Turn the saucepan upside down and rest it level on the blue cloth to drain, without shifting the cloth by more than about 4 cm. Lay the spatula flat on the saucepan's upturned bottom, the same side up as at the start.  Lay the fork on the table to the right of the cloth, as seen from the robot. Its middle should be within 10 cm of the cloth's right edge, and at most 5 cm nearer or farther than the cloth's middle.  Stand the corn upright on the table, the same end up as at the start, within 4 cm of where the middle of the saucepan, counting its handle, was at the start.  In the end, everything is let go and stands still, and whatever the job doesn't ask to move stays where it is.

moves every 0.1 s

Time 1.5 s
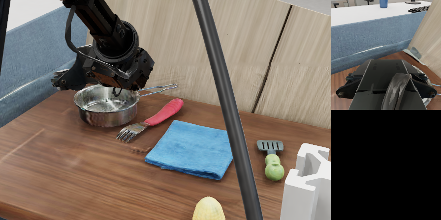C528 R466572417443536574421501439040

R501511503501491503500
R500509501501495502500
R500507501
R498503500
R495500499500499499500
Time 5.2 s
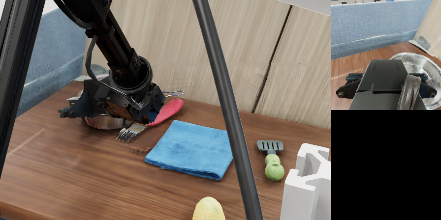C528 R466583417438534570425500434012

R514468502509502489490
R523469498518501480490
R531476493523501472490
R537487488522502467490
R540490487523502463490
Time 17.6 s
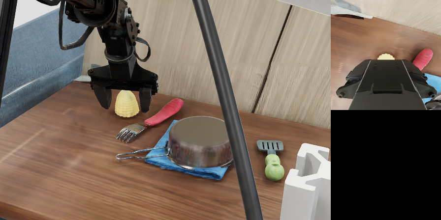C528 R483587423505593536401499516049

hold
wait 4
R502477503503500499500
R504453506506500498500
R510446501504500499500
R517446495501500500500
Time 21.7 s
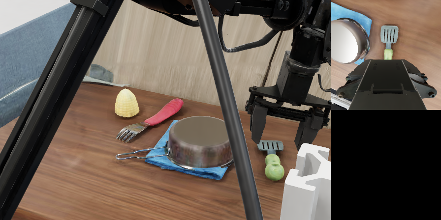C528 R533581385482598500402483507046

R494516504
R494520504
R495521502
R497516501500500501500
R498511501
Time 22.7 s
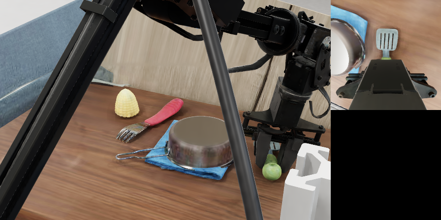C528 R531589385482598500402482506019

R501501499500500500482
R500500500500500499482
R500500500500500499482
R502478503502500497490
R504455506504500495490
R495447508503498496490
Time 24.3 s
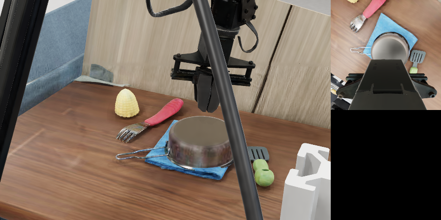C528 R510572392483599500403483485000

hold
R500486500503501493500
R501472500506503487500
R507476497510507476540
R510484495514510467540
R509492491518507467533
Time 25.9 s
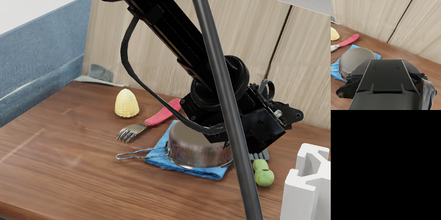C528 R526572383511541591401515505044

R517513485510491517500
R510516489505494510500
R506515494502496504500
R503511498501498502500
R502507499501500500500
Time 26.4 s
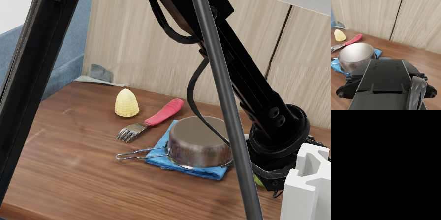C528 R529578380498535594400501497044

R497506498500500502500
R492507498499499504500
R494505498
R496502499
R498501500
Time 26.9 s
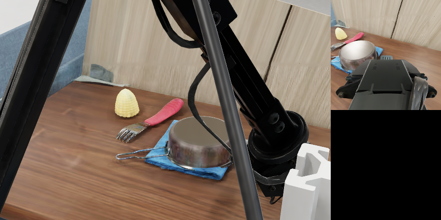C528 R528579380497535594400500497044

R498501499
hold
R498500500
R498500500
hold
R498500500
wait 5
R500505501500500499500
R501510503
R503513504501500498500
R504513504501500497500
R503510503
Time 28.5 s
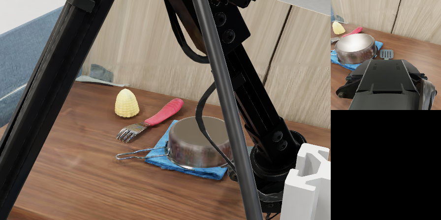C528 R528585380497535594400500497044

R503506503
R501502503
R501500503
R498502500500500501460
R496504497499500502460
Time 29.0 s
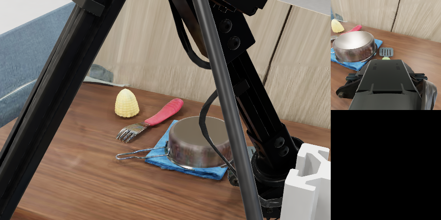C528 R528586380497535594400500497026

R497503498500500502471
R499502499500500501479
R500502499499500500479
R500502500499500500479
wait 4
R504485499500501497490
R507470499499502495490
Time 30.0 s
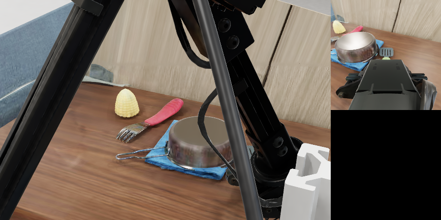C528 R528585380496535594400499497022

R501455503503506503490
R497446506507510511490
R493456507510514522490
R491465508513518530490
R488475508516518535490
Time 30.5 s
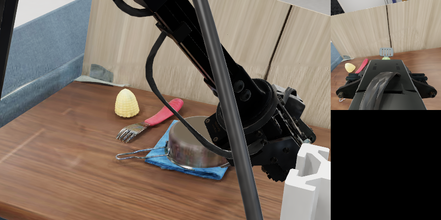C528 R526565382510522597411458518022

R486481508517517536490
R486486508518515537490
R485488509519514537490
R485491509519514536490
R484493509519513536490
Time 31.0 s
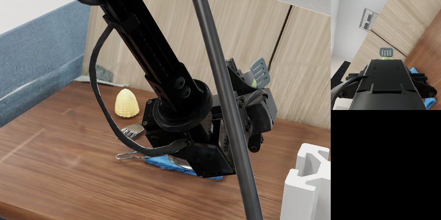C528 R522561384533507594470406518022

R483493510521512536490
R482493510522511536490
R481493511524511536490
R481493510525511535490
R481490514527509533490
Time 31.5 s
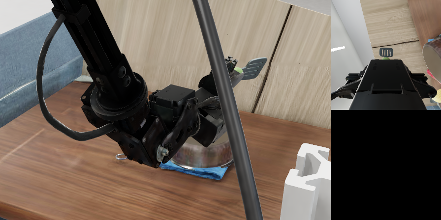C528 R517560386556501583538411476022

R483485516530509531490
R482498515528510531490
R480513514525510533490
R480513512527510532490
R480508511529511529490
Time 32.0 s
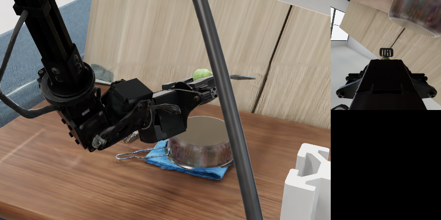C528 R511563389575505566564470429022

R483507510525510522490
R485511509520507517490
R490514508512503508490
R494514507504499501490
R498510504
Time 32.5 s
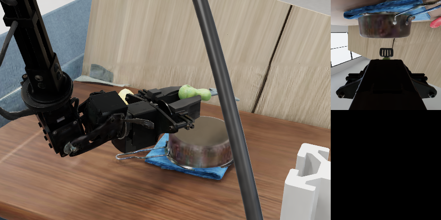C528 R507570391580507559560500420022

R499505503
R500503499500500499490
R501505494498501500490
R500502495
hold
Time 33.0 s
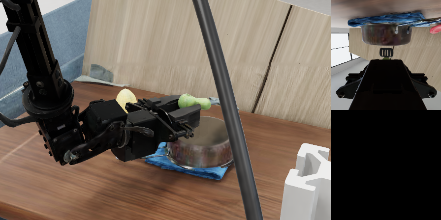C528 R507572390580508559560499420022

R500498500
hold
R500498501
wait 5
R501499503501500501490
R502501505502500502490
R502503507502500503490
R501506505
R501507502499500502490
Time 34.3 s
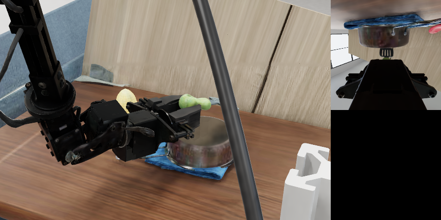C528 R507573392580508559559501420022

R501508502
R502506502499500502490
R502508502
R502507502499500502490
R501506499
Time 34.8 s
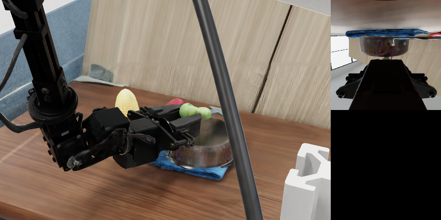C528 R507576392580511559559501419022

R500505497499500500490
R499505495498500499490
R499504497
R499502499
hold
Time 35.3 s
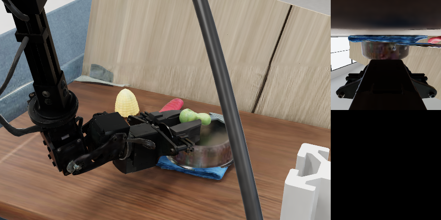C528 R507578391580512559559500419022

hold
R500500499500500500519
R500500499499500500519
R500500499499500500514
hold
hold
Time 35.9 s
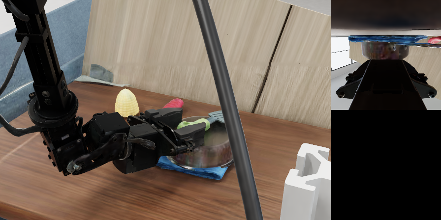C528 R507578391580512559559500419039

hold
R499487502502500501500
R498473504504499502500
R501464504497496501500
R503463503489494500500
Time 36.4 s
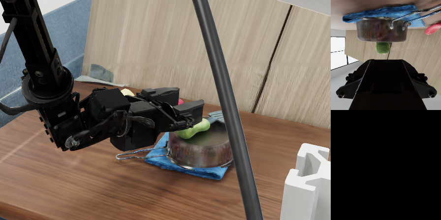C528 R506569393577516562564495423039

R503464512482485496505
R504467520476476492505
R505478519474474489500
R506487516474474488500
R505509514470473488500
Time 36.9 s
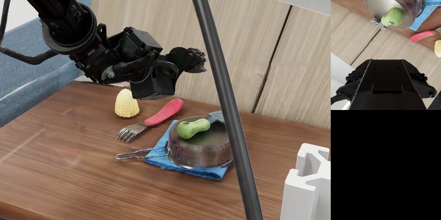C528 R505563401551539576584457466044

R506523513468472488500
R505519513471470487500
R504513513474469487500
R505506514477467486500
R503505515479467488500
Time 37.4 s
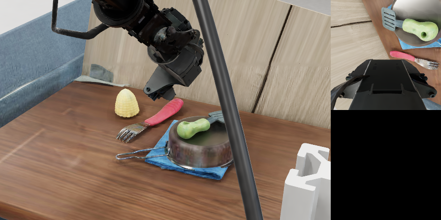C528 R504569409519570569560436549044

R503507514479466487500
R503508513479464486500
R497509515480462486500
R492509517481460487500
R493509517481460487500
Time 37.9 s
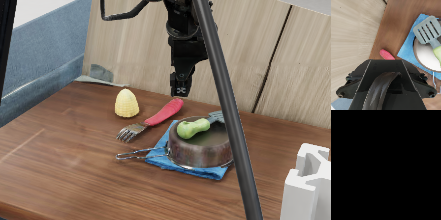C528 R504572414501588548501452588044

R495509516481461487500
R494511516481461488500
R494513516482461489500
R494514513485469492500
R494514511488477494500
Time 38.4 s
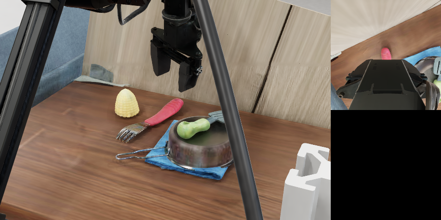C528 R501576421500599515432489573044

R496512507492484495500
R497510506495489496500
R499512502497494498500
R501515500499499500500
R501510499
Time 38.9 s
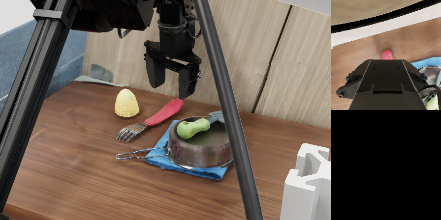C528 R501581423502600509423496564044

R500505500
hold
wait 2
R498508500500498500500
R495515500500497500500
R495519500
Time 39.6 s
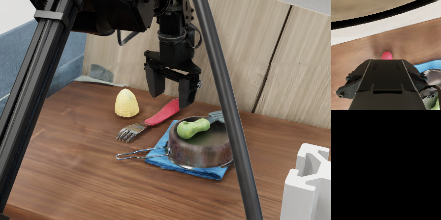C528 R500585423502600509423496563044

R495520500
R496515500
R497510500
R498505501
R497503501
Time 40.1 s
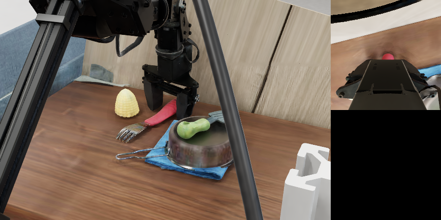C528 R500590422502600508422496563044

R499503500500499500460
R502502499500500500460
R501502499500500501471
R500502500500500501478
R500502500500500500478
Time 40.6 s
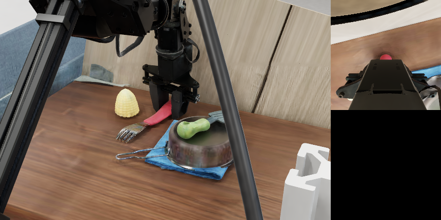C528 R500590423502600509422496562023

R499502499500500500478
R499502499
R499502500
R500503500
R500502499
hold
R500503499
hold
R499502500
hold
R500502499
R500503499
R500502500
R499502500
R500502499
R500502499
R499502500
R499502500
R499502499
R500502499
R500502500
R500502500
R500478502503500499490
R500453504506500498490
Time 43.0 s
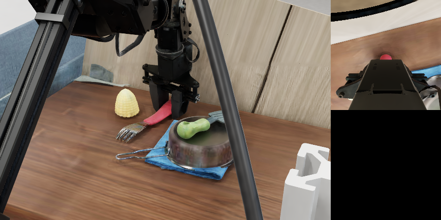C528 R500590423503600509422496562023

R504438502508499497490
R508430499509500496490
R517440492508498497490
R525454486505496498490
R541480470499496500490
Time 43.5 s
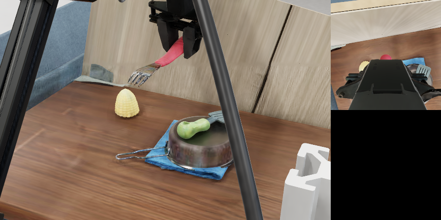C528 R506564420506598520417494555023

R553500459495495501490
R557506453494496502490
R556507451495496503490
R551523454496496503490
R545541457497496503490
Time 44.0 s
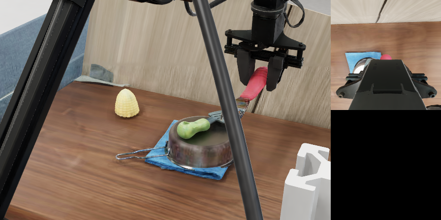C528 R531570400502599512410497543023

R528548470497499503490
R514547481497502504490
R504536491
R500525498500500501490
R498514501
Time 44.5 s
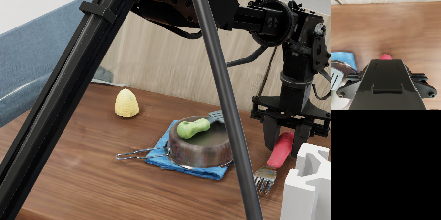C528 R537588393500600509410496544023

R497508502
R498503502
hold
hold
hold
hold
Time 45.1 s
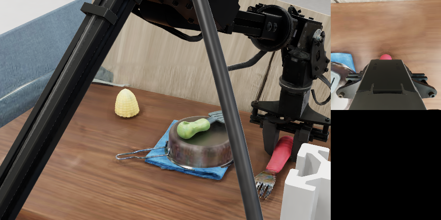C528 R537590393500600509410496544023

hold
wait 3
R500500501500499500514
R499500500500499500512
R499500500500500500509
hold
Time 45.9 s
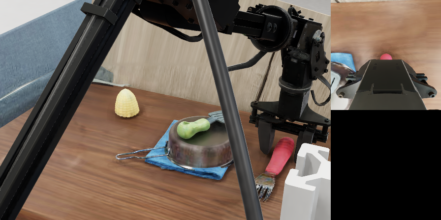C528 R537590393499600509410495544033

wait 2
R503474502502500498500
R505449504504500496500
R505444500503501496515
R507445496502501497515
R507462492500500499509
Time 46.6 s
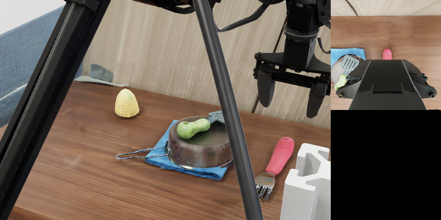C528 R538571394502599512410496543048

R507475492
R508485491
R508491491
R506494494
R504495496
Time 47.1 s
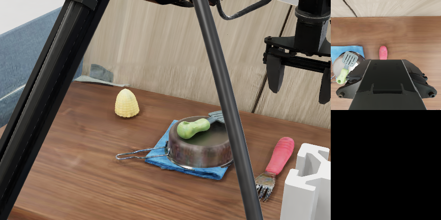C528 R540567392502599513410496543049

R500513498497500502500
R498530498495500504500
R498522498496500503500
R499512497497500502500
R501503499
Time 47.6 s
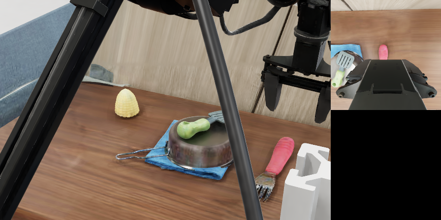C528 R539573391498600508410495543049

R501501498
R502500498
R502499498
R502500498
R501499499
